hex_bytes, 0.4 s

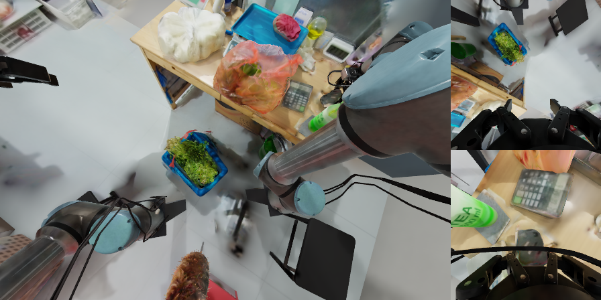R 575 587 442, -1 100 0, 1 0 100, 63. L -417 304 241, -7 88 48, -99 -1 -13, 88. Camera 650, 6 96 28, 100 -6 0

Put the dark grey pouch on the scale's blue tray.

9EBB844F47F57FC742BD0800800800800800800000
